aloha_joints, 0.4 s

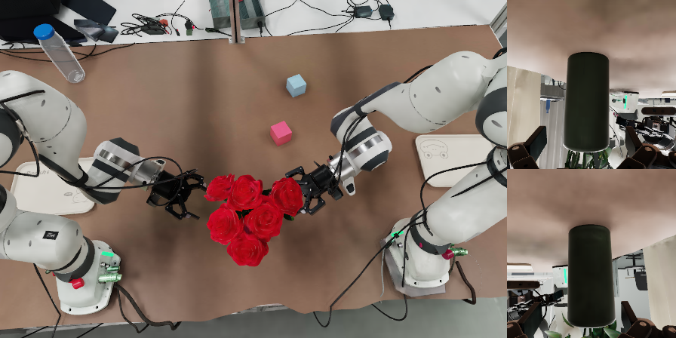R joints 26 6 20 -162 108 116 13, 114 -103 143, -38 86 -33, -92 -40 1, 88. L joints -12 6 -27 -163 -96 114 -14, 123 143 140, -44 -84 -33, 89 -45 -2, 89. Camera -224 12 1085, 44 -2 -90, -7 -100 -1
[-0.206, 0.101, -0.476, -2.837, -1.674, 1.982, -0.242, 1.00, 0.462, 0.101, 0.347, -2.820, 1.885, 2.026, 0.227, 0.99]

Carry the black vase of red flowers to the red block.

[-0.247, 0.146, -0.511, -2.814, -1.751, 2.029, -0.200, 1.00, 0.496, 0.163, 0.374, -2.782, 1.954, 2.064, 0.183, 0.99]
